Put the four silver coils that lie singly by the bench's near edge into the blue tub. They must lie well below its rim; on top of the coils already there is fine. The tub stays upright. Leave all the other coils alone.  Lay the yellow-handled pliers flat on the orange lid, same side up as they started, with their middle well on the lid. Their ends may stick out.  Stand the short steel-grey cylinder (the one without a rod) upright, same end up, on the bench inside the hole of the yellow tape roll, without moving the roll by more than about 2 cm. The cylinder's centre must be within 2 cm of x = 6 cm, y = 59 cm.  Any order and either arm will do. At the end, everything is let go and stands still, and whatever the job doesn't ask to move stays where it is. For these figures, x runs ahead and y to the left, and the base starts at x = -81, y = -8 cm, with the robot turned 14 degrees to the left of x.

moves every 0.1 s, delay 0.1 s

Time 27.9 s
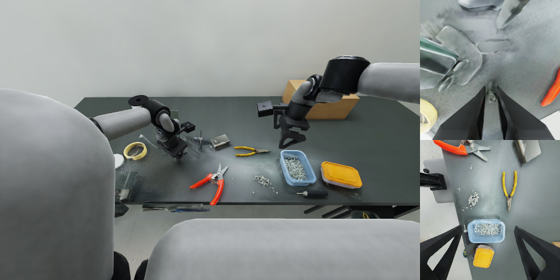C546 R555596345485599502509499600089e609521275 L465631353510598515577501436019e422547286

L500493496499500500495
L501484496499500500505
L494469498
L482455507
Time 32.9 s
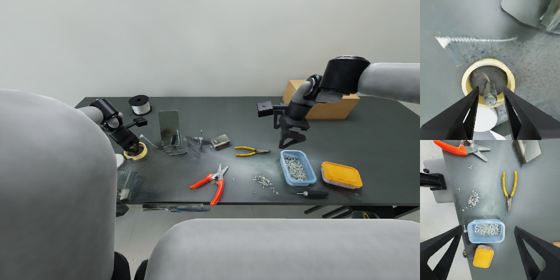C546 R555596345485599502509499600089e609521275 L414634365510599512577500437041e419543283

L500494504
L500495503
R500511490499507499460 L499487501
R501522480498513497460 L498479499
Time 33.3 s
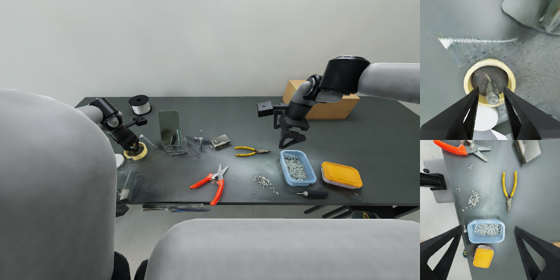C546 R555596345486599503511498599082e609521276 L414633365510599513577500436041e419542283

R498521479497510498460 L499480499
R497520480497508498468 L495476496
R499519483499511498484 L496470493
R496521480499511498500 L498465495
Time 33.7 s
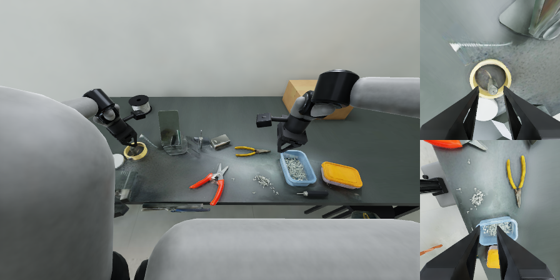C546 R556604338490599503526500596025e609525276 L414625366511599513576500435041e418538282

R497521481498510498500 L496461498
R497519481498510498500 L497463496
R498520481499511498500 L499462496
R497514486499506499500e499507502 L499474498
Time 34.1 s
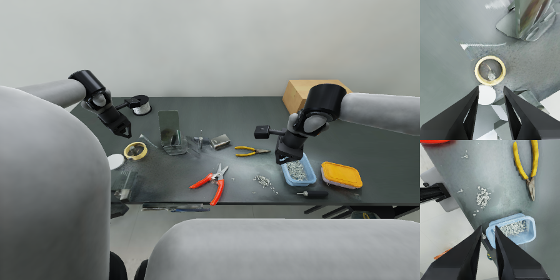C546 R556612331495600503542500591022e610533278 L413610365511598514576501435041e416530279

R497520483498508499500e498511503 L499489498
R501520486500513497500 L500500496
R500519487499511498500 L500503495
R499525483496509498500 L500503495
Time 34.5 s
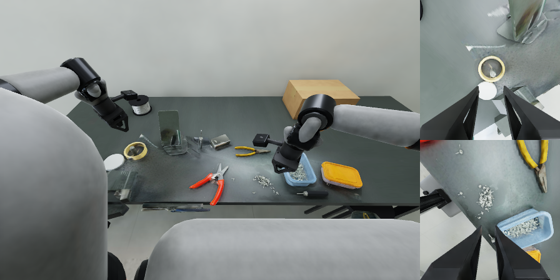C546 R555619326497600503554499584022e610540279 L413604366510598515576502435041e416527278

R500521491498509497500e494503506 L500503495
R499518495499508498500e493495507 L500503495
R501510498500505499500 L500502497
R499504506502503500500 L500501498
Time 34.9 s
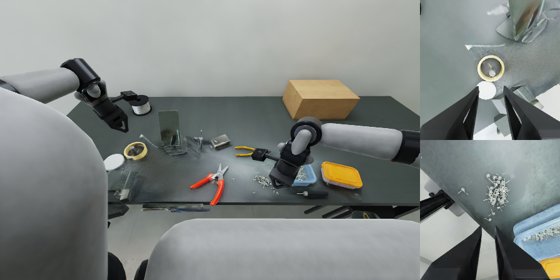C546 R556629320500600498563501578022e609544280 L413604365510598514576501436041e416527278

R500507502e493484507
R499507501e493485507
R499502504
R498501504
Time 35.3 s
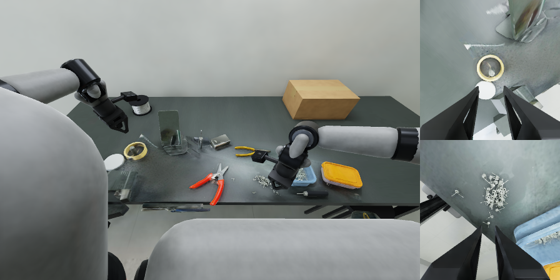C546 R556632320501600499564501576022e607541282 L413605365511598514577501436041e416527278

R499504500
R499507500e496495504
R498506499e495493505
hold
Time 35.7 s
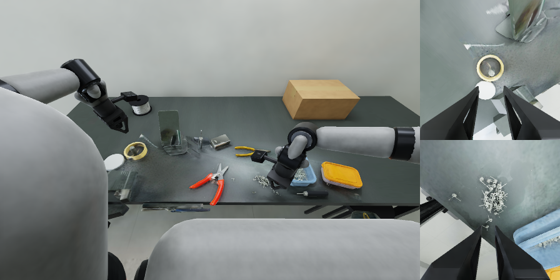C546 R556634320500600499565501576022e606541282 L413605365511598514577501436041e416527278

R498496504
R499498501
hold
hold
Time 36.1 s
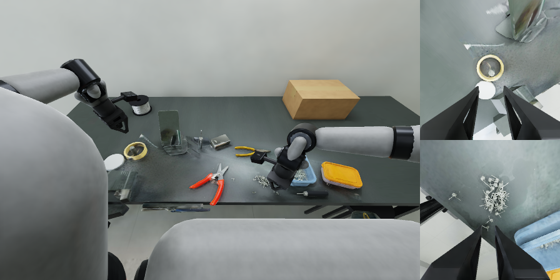C546 R556634320500600499564501577022e605540283 L413605365511598514577501436041e416527278

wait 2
R499506501
R499513502
R499514501
R498512498
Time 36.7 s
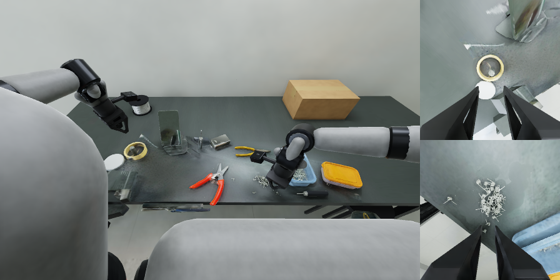C546 R556636322500600500565500576022e605541284 L413605365511598514577501436041e416527278

R499507498
R500506498e497497503
R500503498500499500483e497496503
R500501499500499499483
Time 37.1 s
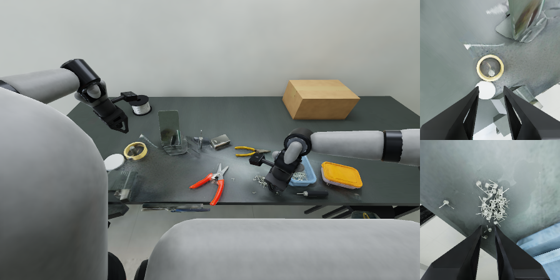C546 R556640321500600499565501576017e604542284 L413605365511598514577501436041e416527278

R499498502501500500494
R499499501
hold
hold
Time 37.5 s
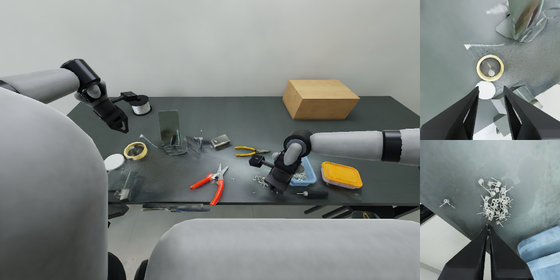C546 R555640321500600499564501577005e604541285 L413605365511598514577501436041e416527278

R500488501
R500478501
R505461505501494499500
R511452508501489499500
R521464515501488499500
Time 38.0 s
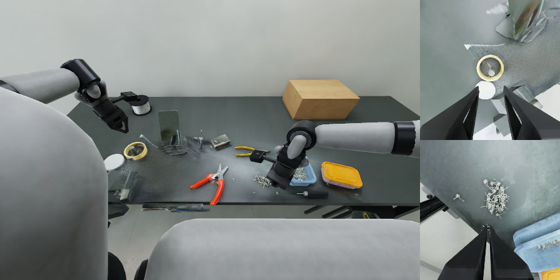C546 R555631321499600499560502580005e605536283 L413605365511598514577501436041e416527278

R530482520501489499500
R535492520501490499500
R523496508499494499500
R523497512500494499500
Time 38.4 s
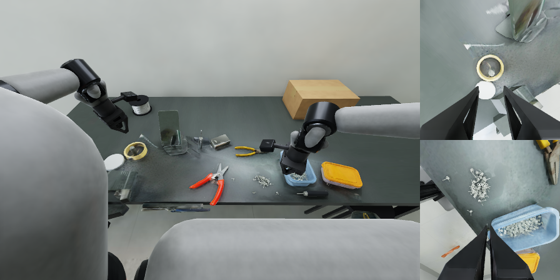C546 R565623328500600500547500588005e607525279 L413605365511598514577501436041e416527278

R525501515500491500500
R532502517500491499500
R525499512500494499500
R515507506499496499500
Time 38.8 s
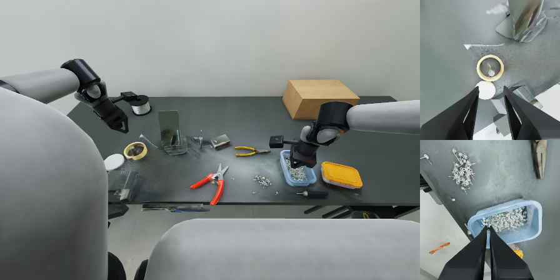C546 R574623335500600501537499593004e607522277 L413605365511598514577501436041e416527278

R508514502499497500500
R507517501
R504516498498498500500
R504513499
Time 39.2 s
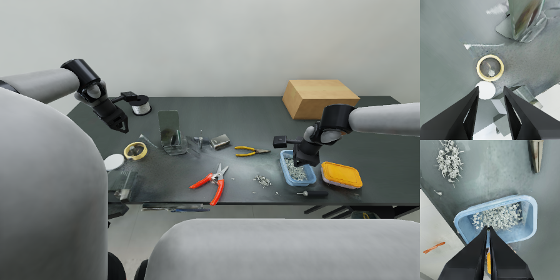C546 R578627338500600502534499594004e607523277 L413605365511598514577501436041e416527278

R503510498499498500500
R503510498
R504510498
R504510498498498499500
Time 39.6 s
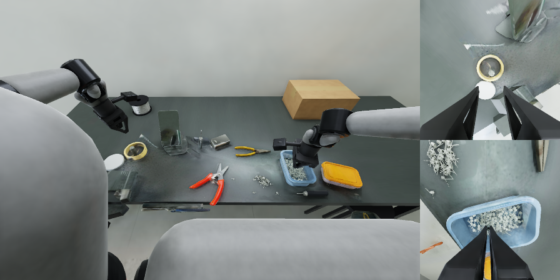C546 R579630338500600502532498595004e607525278 L413605365511598514577501436041e416527278

R502508498
R501506497
R501504496
R501503496
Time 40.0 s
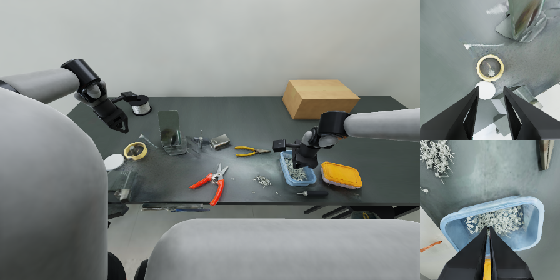C546 R580632339500600501530499595004e606526279 L413605365511598514577501436041e416527278

R501502496
R501502496
R501502497
hold
hold
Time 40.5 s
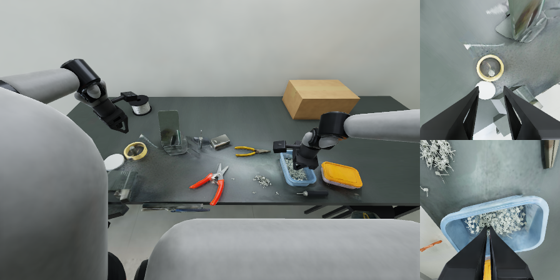C546 R580633338501600500530500595004e606526279 L413605365511598514577501436041e416527278

hold
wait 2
R500499500500500500520
R500499500500500500520
R500499500500500500513
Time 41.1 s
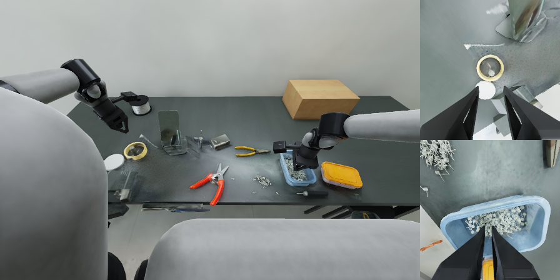C546 R580633338501600500530500595017e606526279 L413605365511598514577501436041e416527278

hold
hold
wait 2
R495480495501496500500
R489462490501492501500
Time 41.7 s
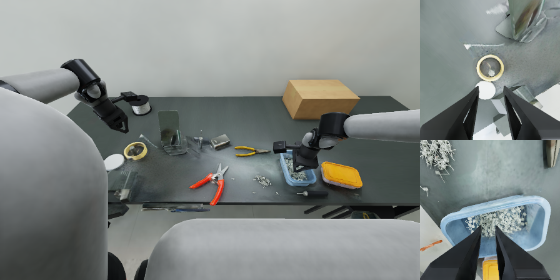C546 R580633337501600499529500596023e606525278 L413605365511598514577501436041e416527278

R480465486501489501500
R479479487503489499500
R475494478501489500500
R474499475500489500500
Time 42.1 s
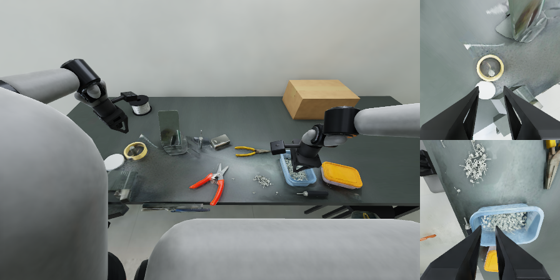C546 R572624330500600499515501599023e607518274 L413605365511598514577501436041e416527278

R475497482503489500500
R475496483503489500500
R484497491502494500500
R490503497502495500500
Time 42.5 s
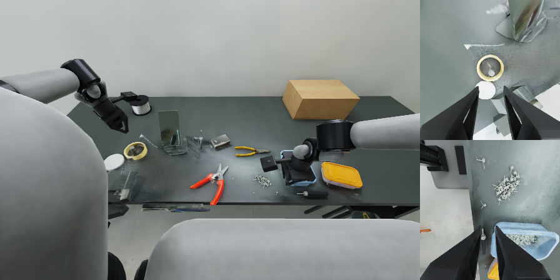C546 R562625320499600497500503600023e606518273 L413605365511598514577501436041e416527278

R491509498503494500500
R490512494502493500500
R491510494501495500500
R494508498
